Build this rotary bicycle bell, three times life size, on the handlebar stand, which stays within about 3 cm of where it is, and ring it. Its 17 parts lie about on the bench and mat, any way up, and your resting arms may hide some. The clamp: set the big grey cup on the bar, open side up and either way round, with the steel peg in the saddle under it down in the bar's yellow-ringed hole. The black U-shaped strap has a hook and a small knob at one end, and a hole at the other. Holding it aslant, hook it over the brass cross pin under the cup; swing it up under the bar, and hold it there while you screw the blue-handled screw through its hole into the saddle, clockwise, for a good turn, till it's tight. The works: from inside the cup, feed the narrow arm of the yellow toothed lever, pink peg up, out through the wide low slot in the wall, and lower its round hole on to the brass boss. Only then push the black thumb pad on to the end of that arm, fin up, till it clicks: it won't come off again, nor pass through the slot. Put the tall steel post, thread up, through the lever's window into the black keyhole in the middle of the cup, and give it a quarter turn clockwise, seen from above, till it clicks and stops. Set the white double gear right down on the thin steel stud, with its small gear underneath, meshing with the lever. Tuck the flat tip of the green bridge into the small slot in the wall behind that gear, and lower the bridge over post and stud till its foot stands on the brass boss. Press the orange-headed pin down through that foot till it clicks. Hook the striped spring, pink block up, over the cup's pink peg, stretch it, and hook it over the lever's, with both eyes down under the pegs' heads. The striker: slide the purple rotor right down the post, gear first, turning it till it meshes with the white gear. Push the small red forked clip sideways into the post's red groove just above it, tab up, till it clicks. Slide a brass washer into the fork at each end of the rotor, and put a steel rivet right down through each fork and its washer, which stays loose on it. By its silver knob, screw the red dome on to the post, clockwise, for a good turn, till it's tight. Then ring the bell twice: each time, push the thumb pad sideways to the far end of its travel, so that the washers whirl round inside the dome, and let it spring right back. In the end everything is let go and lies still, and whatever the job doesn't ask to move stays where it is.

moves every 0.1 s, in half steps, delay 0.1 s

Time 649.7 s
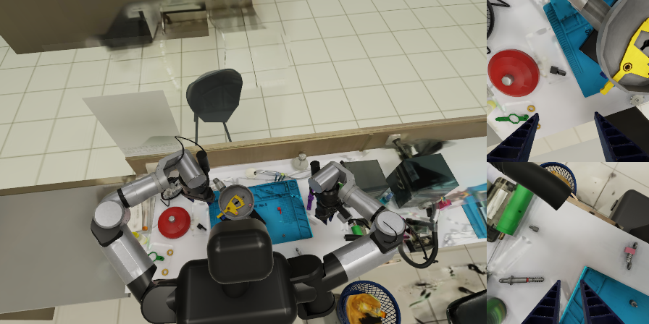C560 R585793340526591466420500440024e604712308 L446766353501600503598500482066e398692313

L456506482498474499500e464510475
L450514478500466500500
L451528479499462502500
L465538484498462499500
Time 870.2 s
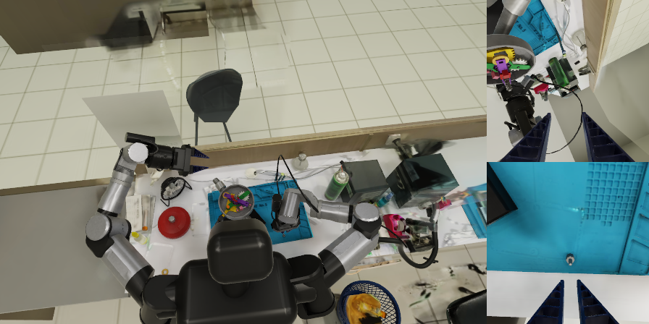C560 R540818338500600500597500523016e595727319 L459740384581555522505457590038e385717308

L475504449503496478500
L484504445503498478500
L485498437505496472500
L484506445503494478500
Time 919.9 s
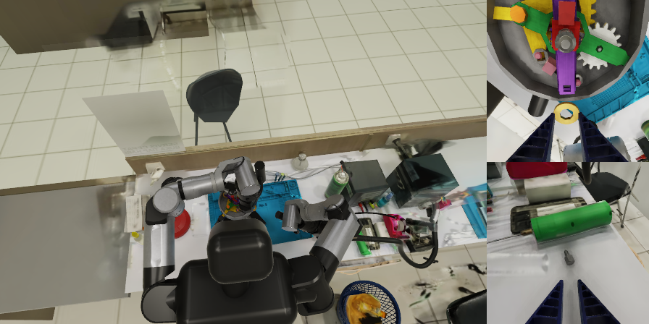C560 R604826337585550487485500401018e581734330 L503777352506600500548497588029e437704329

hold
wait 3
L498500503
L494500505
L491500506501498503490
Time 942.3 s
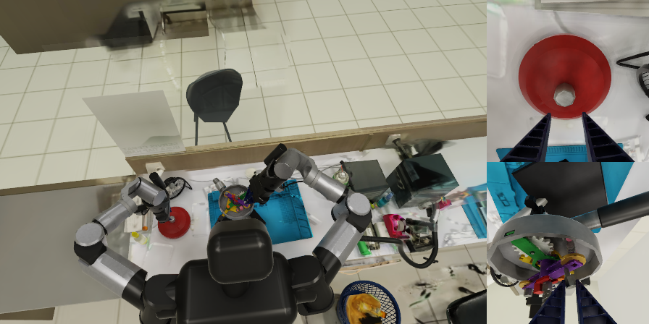C560 R495773357452586485529499404014e584722330 L406810355500600500488500599038e378715299

R499486502
R500488500490506500490
R501492498479514498490
R502498501475516495490
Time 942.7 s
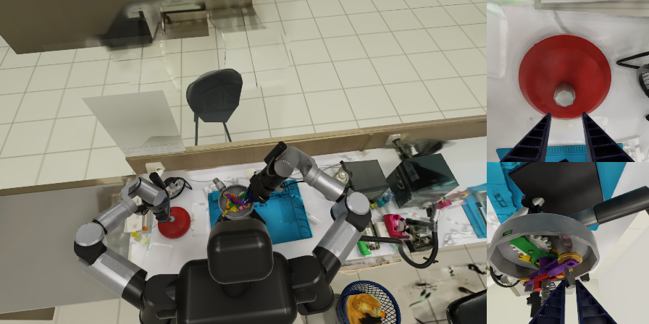C560 R496771356452585479522489403014e583722331 L406810355500600500488500599038e378715299

R501500498473516496490
R500498500475516497490
R503500499475516495490
R500498500485510497490
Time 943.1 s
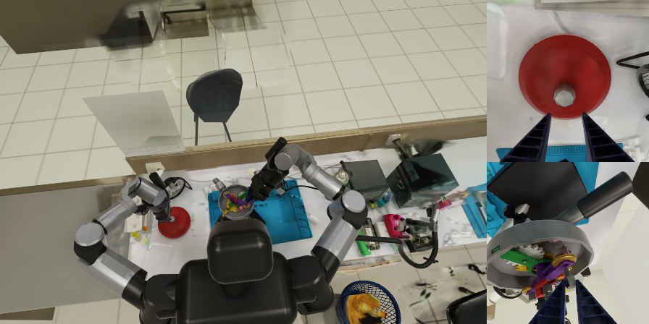C560 R496772356452582470512472405014e581723332 L406810355500600500488500599038e378715299

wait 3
R499500502
R502502501
R502504501
R500508500
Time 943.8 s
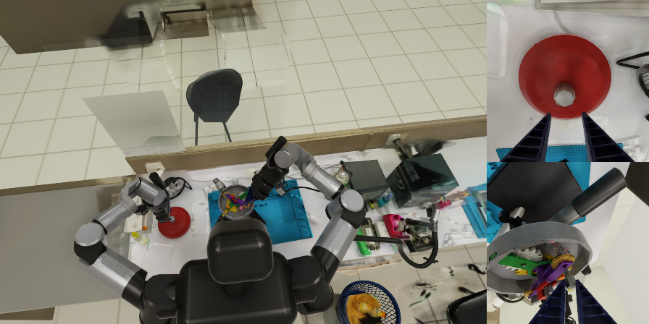C560 R496772356451582469511471405014e580723332 L406810355500600500488500599038e378715299

R500508500
R501510498
R500508500
R500508500
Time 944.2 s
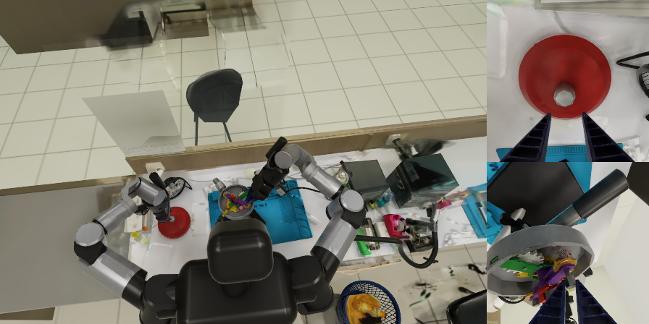C560 R496773356451582469510471405014e580724332 L406810355500600500488500599038e378715299

R500506500
R500504500
hold
hold
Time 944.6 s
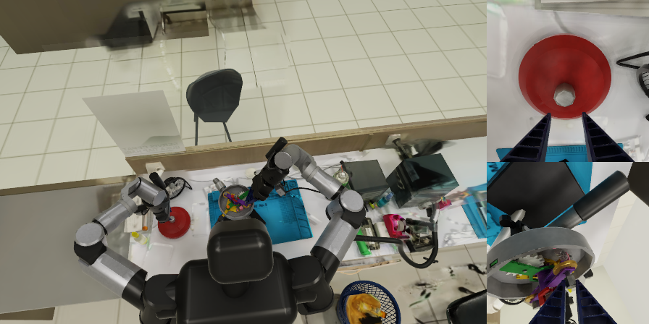C560 R496774356451582469511471405014e580724332 L406810355500600500488500599038e378715299

R500504500
R500506500
R500508500
R500506500
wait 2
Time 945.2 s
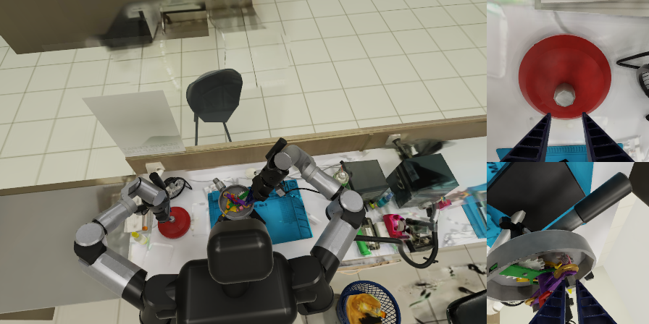C560 R496775356451582469511471405014e580725332 L406810355500600500488500599038e378715299

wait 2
R500502500503500499514 L498500499500500500509
R500502500503500499510 L500500500500500500509
R499500497500500500507 L500500500500500500506
hold
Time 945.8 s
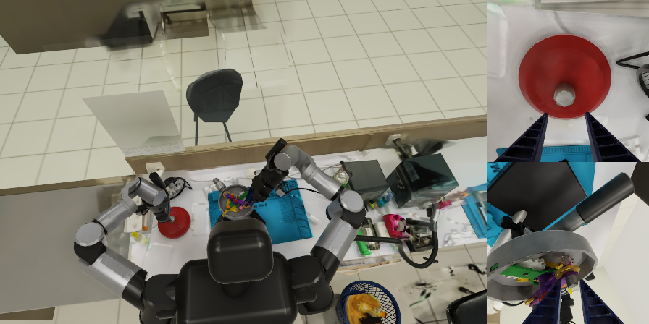C560 R496775356451582470511472405023e580725332 L406810355500600500488500599046e378715299

hold
hold
R504494501
R505492503
R505490506
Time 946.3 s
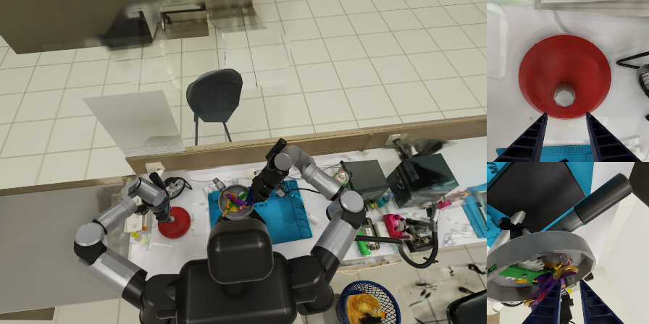C560 R497775356451582470510471405023e580724332 L406810355500600500488500599047e378715299

R504488505
R504488505
R504490505
R504490505
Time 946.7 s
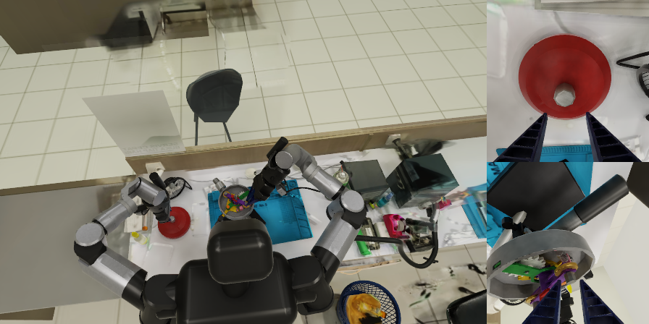C560 R498773357451582470511471405023e581724332 L406810355500600500488500599047e378715299

R504490505
R502490504
R502490504
R505490503
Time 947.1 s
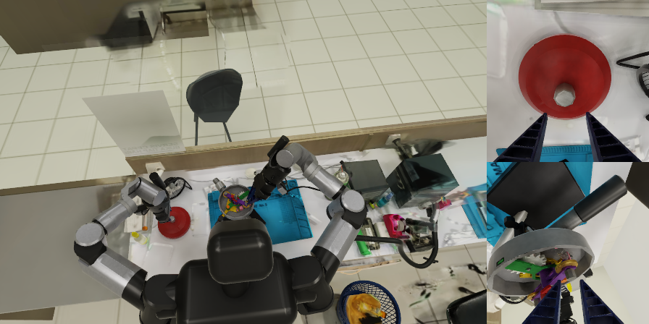C560 R498772357451582469511471405023e581723332 L406810355500600500488500599047e378715299

R504490505
R504490505
R502490504
R502492504
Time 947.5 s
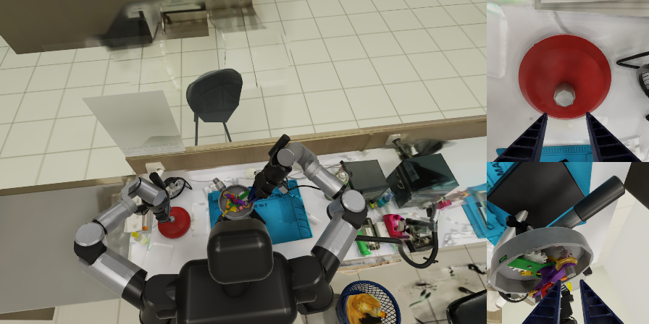C560 R499771358451582470510471405023e581723332 L406810355500600500488500599047e378715299

R502494504
R501496503
R499496502
R499496502
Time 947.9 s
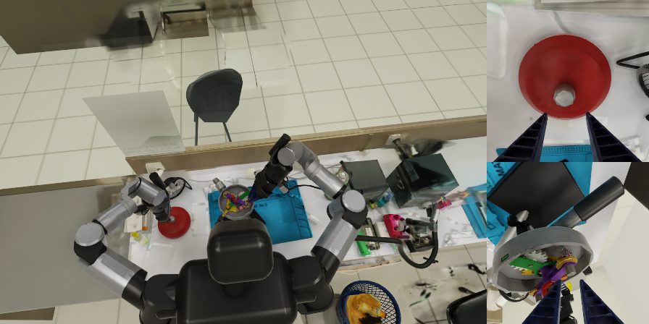C560 R499770358451582470510471405023e581722332 L406810355500600500488500599047e378715299

R499496502
R500496500
R500496500
R507496490505494496500e504494498
R524496465513482487500e513484492
R539494449521476480500e521476487
R534496458517480482500e518478488
R514498480507490493500e508490496
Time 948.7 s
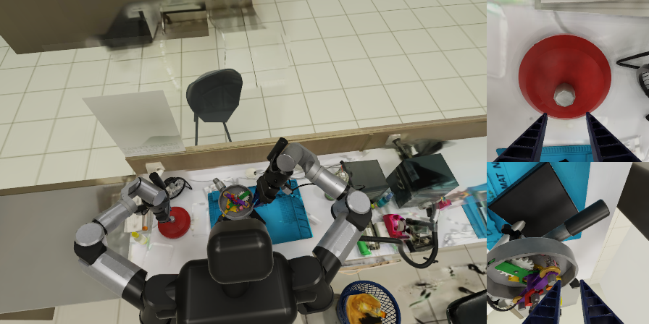C560 R505770350465590473521480404023e584719330 L406810355500600500488500599047e378715299

R503500495
hold
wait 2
R508508496502496497500e503500499
R523528487508490491500e510504492
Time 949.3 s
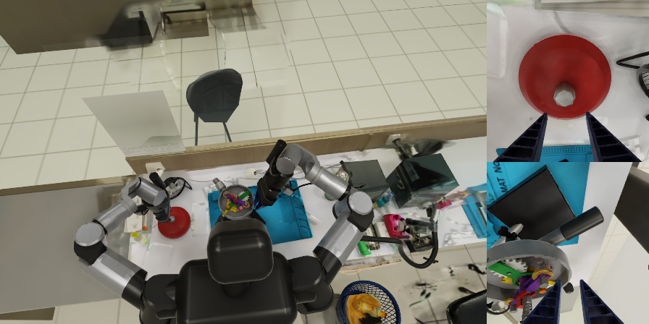C560 R507771349467591475523481404023e586719329 L406810355500600500488500599047e378715299

R547552474517482482500e521510483
R564568464522472479500e531512475
R573570458526466476500e535512470
R575568454527464475500e535512466
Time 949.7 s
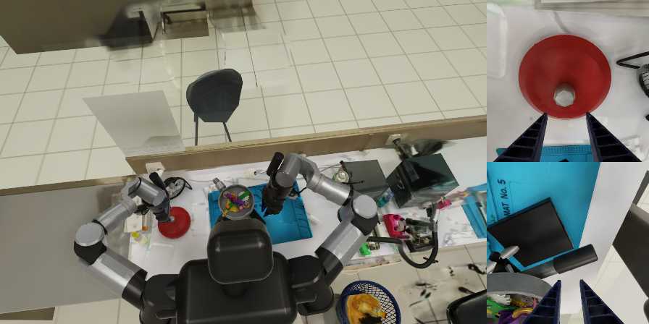C560 R521784343486598487539493408023e591720325 L406810355500600500488500599047e378715299

R569556453525462478500e533510467
R555542458521464483500e529506469
R541530468516472487500e521502476
R525516478510482492500e513502485
